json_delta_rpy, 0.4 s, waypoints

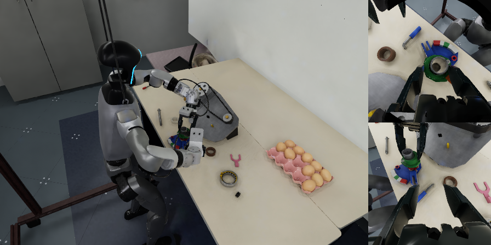R 246 -164 77, 39 72 -58, 87 -49 -1, 47. L 252 -31 51, -45 -45 -77, -70 71 -1, 47. Camera -68 -805 863, 28 68 -67, 93 -38 0

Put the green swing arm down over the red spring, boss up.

{"right": {"position": {"x": 0.7, "y": 1.1, "z": 0.4}, "rotation": {"roll": 0.0, "pitch": -0.1, "yaw": -0.2}, "grip": 0.59}, "left": {"position": {"x": 0.9, "y": -0.8, "z": -2.4}, "rotation": {"roll": 0.0, "pitch": -0.1, "yaw": -2.8}, "grip": 0.05}}
